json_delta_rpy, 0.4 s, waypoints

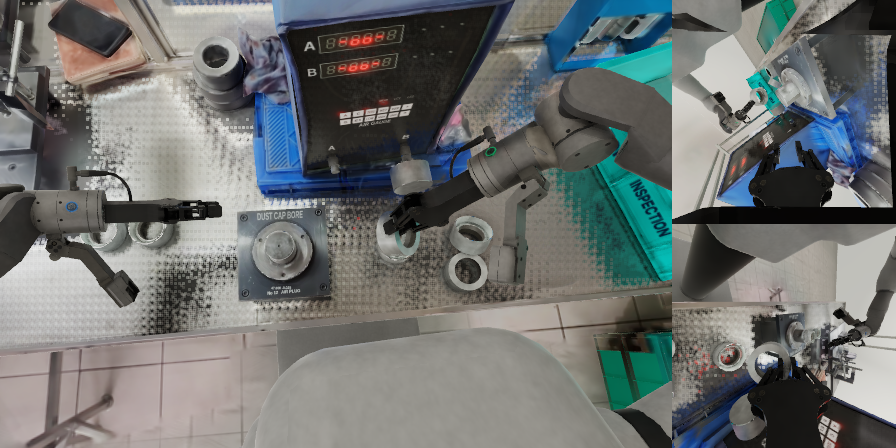R 274 -59 185, -19 74 -64, 8 67 74, 12. L 335 203 186, 3 -93 -36, 47 33 -82, 28. Camera 131 43 756, 27 -3 -96, -12 -99 0

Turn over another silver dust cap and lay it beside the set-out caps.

{"right": {"position": {"x": 25.3, "y": 69.7, "z": 37.8}, "rotation": {"roll": 29.3, "pitch": -3.5, "yaw": -5.0}, "grip": 0.00}, "left": {"position": {"x": -19.1, "y": -73.8, "z": 19.9}, "rotation": {"roll": -20.0, "pitch": 8.6, "yaw": -1.2}}}
